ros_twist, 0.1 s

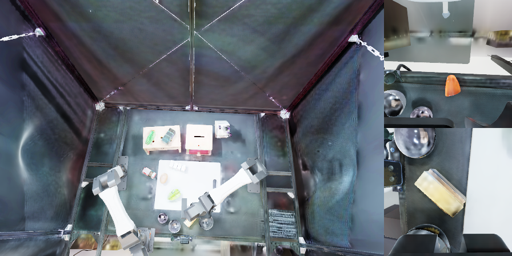R -222 -108 57, -20 12 -97, 98 2 -20, 4. L -297 188 89, -5 -9 -99, 4 99 -9, 60. Camera -277 -31 1345, 39 1 -92, 2 -100 0

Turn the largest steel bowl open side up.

right_twist: {linear: {x: 0.002, y: -0.005, z: -0.032}, angular: {x: -0.08, y: 0.00, z: -0.04}}
right_gripper: {position: 0.000}
left_twist: {linear: {x: -0.004, y: 0.009, z: -0.027}, angular: {x: 0.09, y: -0.13, z: 0.14}}
left_gripper: {position: 0.060}
